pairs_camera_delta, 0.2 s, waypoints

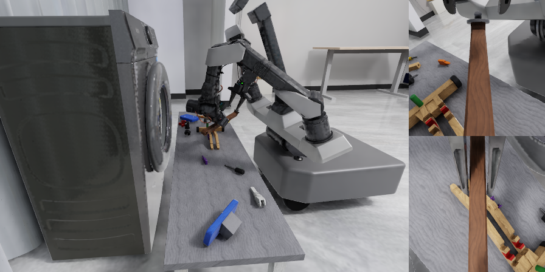R 144 -146 1114, -37 84 39, -77 -51 38, 33. L 70 -60 1076, 28 29 92, 77 51 -39, 19. Camera 770, -1 -93 -37

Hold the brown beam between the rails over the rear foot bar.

R: position x=-1 y=+1 z=+0 rotation rx=+0.0 ry=+0.4 rz=-0.2 grip=+1 | L: position x=-1 y=-2 z=-1 rotation rx=+0.1 ry=-0.4 rz=+0.0 grip=-19
